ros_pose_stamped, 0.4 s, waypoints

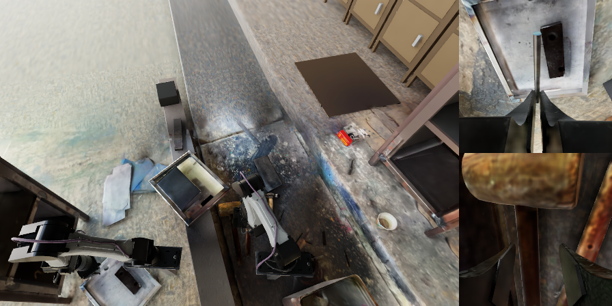R 243 -78 118, 51 37 -78, 20 -93 -31, 52. L -39 535 216, 11 14 -98, 70 -72 -2, 5. Camera -157 -48 1362, 56 2 -83, 5 -100 0
right_pose: {position: {x: 0.2435, y: -0.0782, z: 0.1180}, orientation: {x: -0.941, y: -0.054, z: -0.283, w: 0.179}}
right_gripper: {position: 0.0523}
left_pose: {position: {x: -0.0395, y: 0.5355, z: 0.2163}, orientation: {x: -0.923, y: -0.374, z: -0.080, w: 0.044}}
left_gripper: {position: 0.0049}

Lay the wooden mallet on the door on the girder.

right_gripper: {position: 0.0538}
left_pose: {position: {x: -0.1274, y: 0.4950, z: 0.1045}, orientation: {x: -0.890, y: -0.456, z: -0.025, w: 0.005}}
left_gripper: {position: 0.0000}
